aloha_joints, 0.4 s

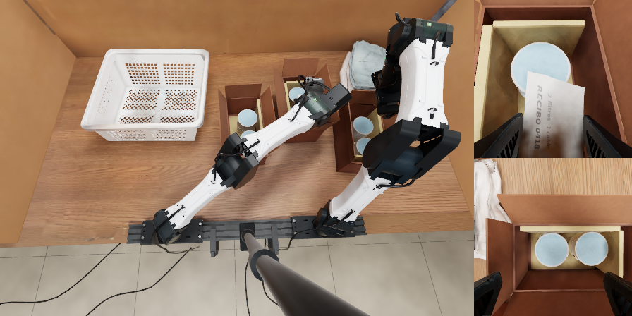R joints -17 112 115 -89 21 78, 339 -417 222, -5 -38 -93, -99 10 1, 90. L joints -56 152 149 -56 -29 -45, 407 -220 108, 65 -10 -75, -9 -99 6, 55. Camera -27 33 790, 34 -1 -94, -3 -100 0
[-0.981, 2.660, 2.602, -0.976, -0.512, -0.782, 0.60, -0.300, 1.946, 2.009, -1.560, 0.372, 1.353, 0.99]

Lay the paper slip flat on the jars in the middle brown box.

[-0.977, 2.645, 2.598, -0.975, -0.504, -0.781, 0.75, -0.300, 1.946, 2.009, -1.560, 0.372, 1.353, 1.00]
